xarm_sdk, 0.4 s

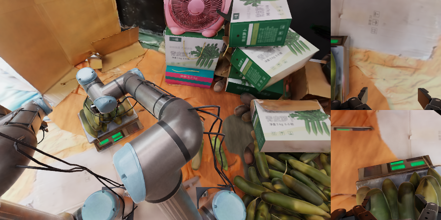R 455 302 271, 0 0 -100, -38 92 0, 79. L 325 661 260, 0 0 -100, -52 86 -1, 87. Camera 26 -18 1126, 45 2 -89, 0 -100 -2
right.set_servo_cartesian([455.3, 302.2, 270.9, -179.8, -0.2, -157.4])
right.set_gripper_position(769)
left.set_servo_cartesian([324.6, 661.5, 260.2, -179.7, 0.1, -148.8])
left.set_gripper_position(844)

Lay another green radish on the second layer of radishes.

right.set_servo_cartesian([393.0, 127.7, 213.2, -179.8, -0.3, -170.6])
right.set_gripper_position(766)
left.set_servo_cartesian([324.7, 661.4, 260.2, -179.7, 0.1, -148.8])
left.set_gripper_position(849)
